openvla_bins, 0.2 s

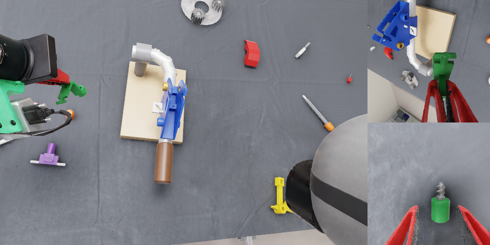R 394 135 785, -42 13 90, 62 -69 39, 34. L -184 -66 409, 27 8 96, -95 16 25, 6. Camera 700, 24 -32 -92

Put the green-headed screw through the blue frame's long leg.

127 128 129 128 128 128 101 128 128 128 128 128 128 0
